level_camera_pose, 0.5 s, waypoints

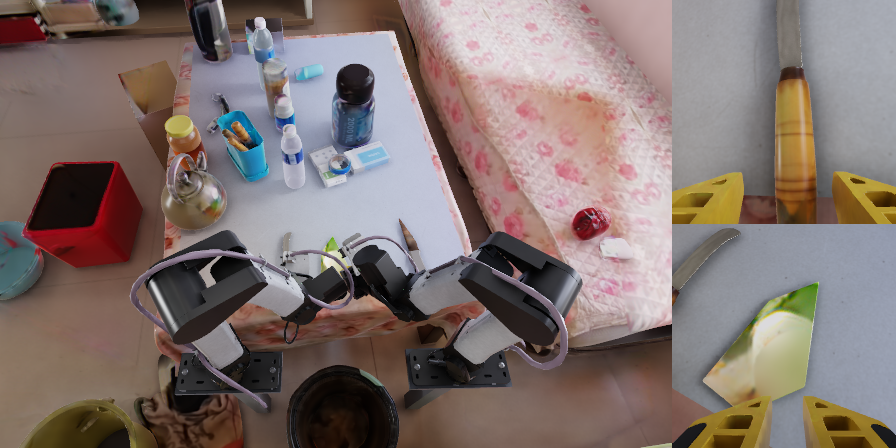R 53 838 397, -41 68 61, 83 -1 56, 15. L -97 873 360, -25 78 57, 97 23 10, 44. Camera 907, 2 85 53, 100 -2 0
R513710349459568561583499556015 L476718340475578557597523510044

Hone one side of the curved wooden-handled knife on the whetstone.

R513710349459568561583499556014 L476722340474577558596524511044
